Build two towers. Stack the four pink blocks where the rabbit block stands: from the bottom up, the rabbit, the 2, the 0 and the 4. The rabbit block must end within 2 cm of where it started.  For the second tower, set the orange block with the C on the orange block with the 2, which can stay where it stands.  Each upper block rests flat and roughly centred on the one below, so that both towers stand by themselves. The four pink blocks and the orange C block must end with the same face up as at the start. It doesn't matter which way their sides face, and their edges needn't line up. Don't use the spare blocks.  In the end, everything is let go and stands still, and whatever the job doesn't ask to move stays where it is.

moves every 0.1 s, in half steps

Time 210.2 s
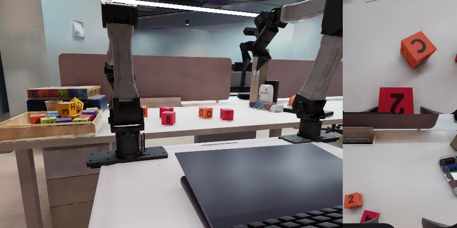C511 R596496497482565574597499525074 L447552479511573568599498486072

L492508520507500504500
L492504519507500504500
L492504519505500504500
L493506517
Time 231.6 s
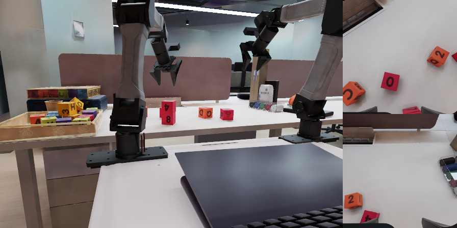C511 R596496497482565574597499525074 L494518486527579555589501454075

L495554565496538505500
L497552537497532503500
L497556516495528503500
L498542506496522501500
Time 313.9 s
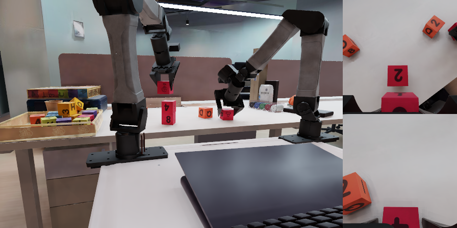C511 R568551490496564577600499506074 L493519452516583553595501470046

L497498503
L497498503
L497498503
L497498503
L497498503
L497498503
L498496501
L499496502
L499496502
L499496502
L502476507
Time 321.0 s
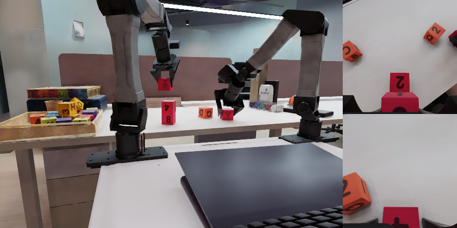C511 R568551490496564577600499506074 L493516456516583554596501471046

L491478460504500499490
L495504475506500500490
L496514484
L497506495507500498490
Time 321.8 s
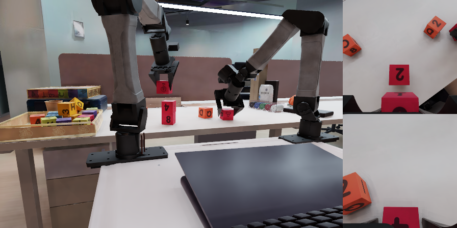C511 R568551490496564577600499506074 L492518452516583554596501471046

L501502504
L501502502
L501502502
L501502502
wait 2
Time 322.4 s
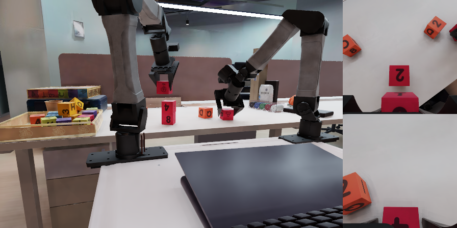C511 R568551490496564577600499506074 L492519452516583554596501471046

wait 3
L504480507
L506458514
L508446521
L509438526
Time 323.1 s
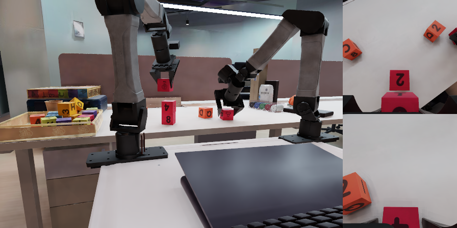C511 R568551490496564577600499506074 L493515456516582555596501471046

L507478519
L505522512
L503538503493500502490
L503534503
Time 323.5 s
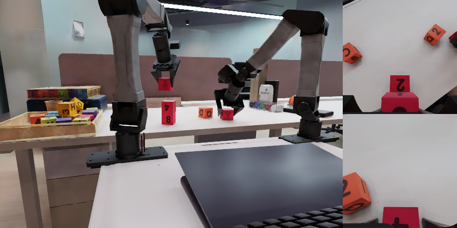C511 R568551490496564577600499506074 L494517458515583554596501471046

L503518503
L503502505
L503498503
hold
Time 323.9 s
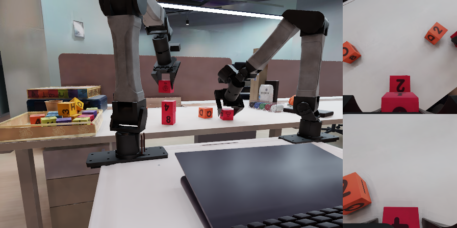C511 R568551490496564577600499506074 L494518458515583554596501471046

hold
hold
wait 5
L496466486505498497490
L492434470509498497490
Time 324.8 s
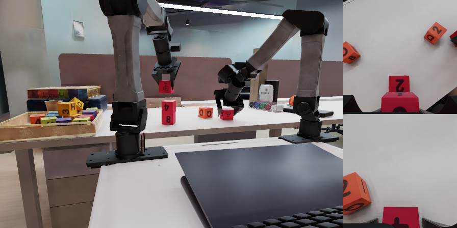C511 R568551490496564577600499506074 L494518458516583554596501470046

L491428462509498497490
L489426455507498498490
L491466466
L493506475502500499490
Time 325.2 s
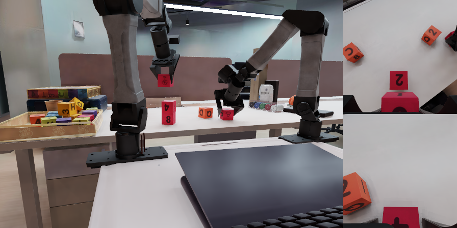C511 R568551490496564577600499506074 L493512454517581557596501470046

L496520480
L496518484502500499490
L500510500502500499490
L501512511500500500490
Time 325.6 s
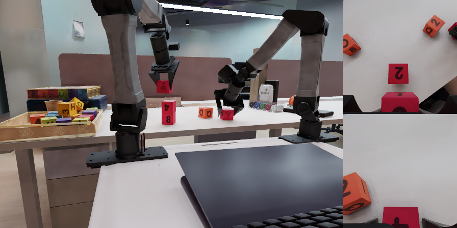C511 R568551490496564577600499506074 L492518451516583554596501470046

L501506511
L500504508
L500504506
L499500504
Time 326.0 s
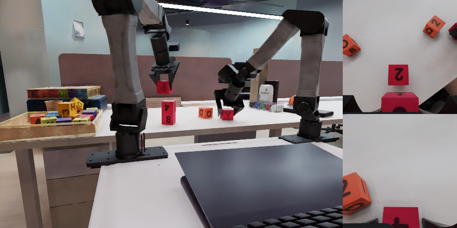C511 R568551490496564577600499506074 L493519452516583554596501470046

L499500504
L501500504
L499500504
hold
L499496504
L499496504
L501496502
L501496502
L501496502
L502474509
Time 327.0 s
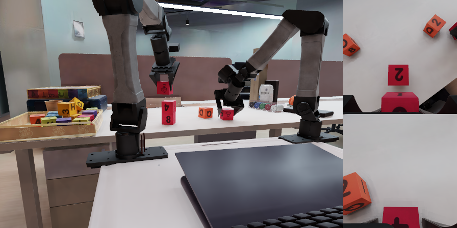C511 R568551490496564577600499506074 L493519452516583553596501470046

L504454516
L506444523
L505446518
L502494509494500500490
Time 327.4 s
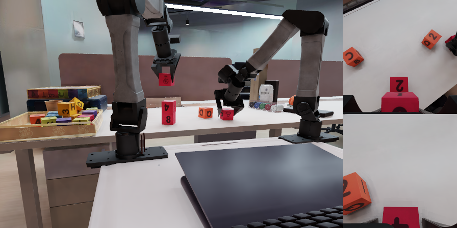C511 R568551490496564577600499506074 L494510458517580558596501470046

L501538502489500501490
L499552496489500503490
L502550494491500502490
L500534494
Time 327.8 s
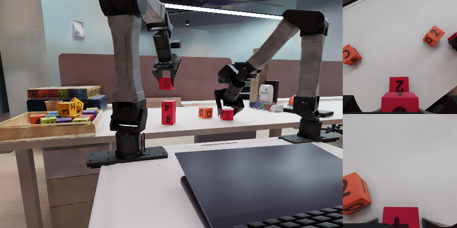C511 R568551490496564577600499506074 L494515459516582554596501470046

L499518496
L499512496
L500512494
L500512492
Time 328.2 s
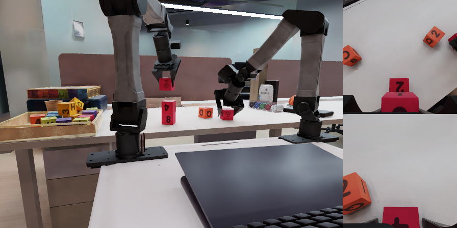C511 R568551490496564577600499506074 L495516459516582555596501470046

L498514491
L498510491
L500506494
hold
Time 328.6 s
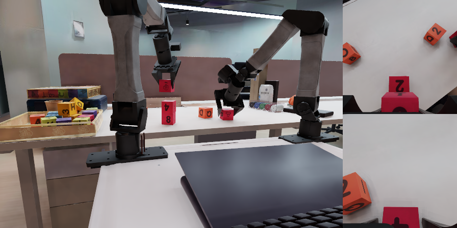C511 R568551490496564577600499506074 L494517459516583554596501470046

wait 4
L494466486504500499490
L490434470509500497490
L489428461509500498490
L490430457507500498490
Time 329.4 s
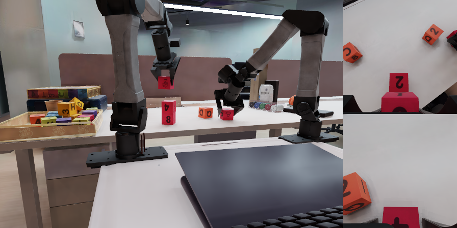C511 R568551490496564577600499506074 L493513455516581556596501470046

L493472469
L494514479502498499490
L495526482
L498522487502496499490
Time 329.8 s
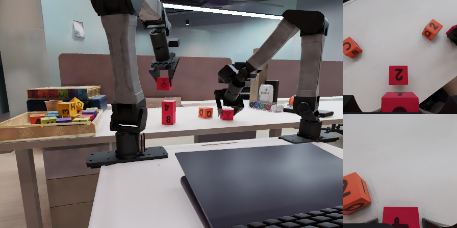C511 R568551490496564577600499506074 L492516451516583554596501470046

L501512504502496499490
L504512516500496500490
L502508513
L503508511
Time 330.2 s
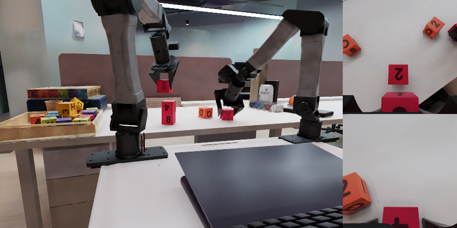C511 R568551490496564577600499506074 L493517451516583554596501471046

L502504509
L500502508
L500502508
L500502508
L500500506
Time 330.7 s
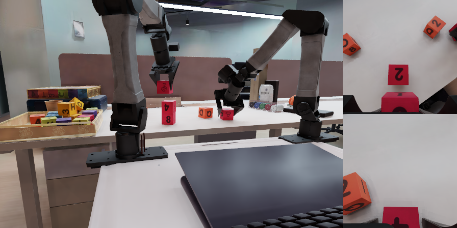C511 R568551490496564577600499506074 L493519451515583553596500472046

L500498506
L500494506
L501494504
L501494504
L501494504
L501494502
L503474509
